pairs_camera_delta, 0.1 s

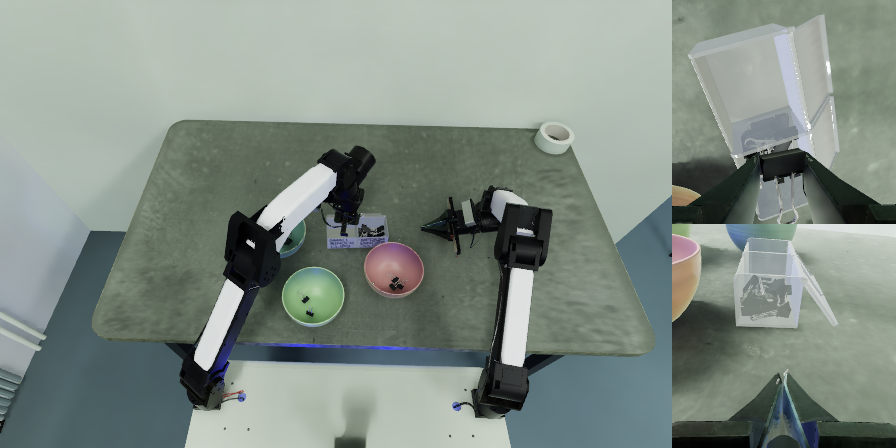R 247 12 1080, -97 11 21, 2 -86 51, 0. L 43 -21 1004, 14 39 91, 18 -91 36, 25. Camera 922, 1 -56 -83

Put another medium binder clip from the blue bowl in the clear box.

R: position x=+0 y=+0 z=+0 | L: position x=+27 y=+5 z=+8 rotation rx=-1.4 ry=-2.8 rz=-10.2 grip=-25
